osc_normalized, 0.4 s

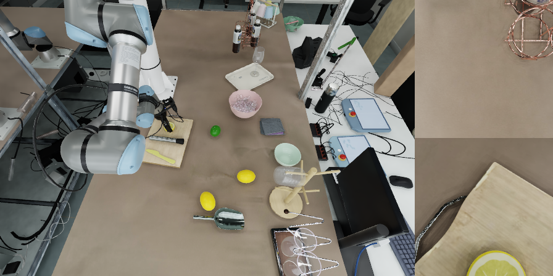R 149 -354 36, 19 10 -98, 48 -88 0, 88. L 449 804 212, -7 3 -100, 12 -99 -4, 88. Camera 442 -1123 1026, -5 58 -82, 100 7 -1

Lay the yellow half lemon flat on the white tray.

[0.001, -0.004, 0.004, 0.008, 0.001, -0.001, -0.06, 0.000, 0.000, 0.000, 0.000, 0.000, 0.000, -1.00]
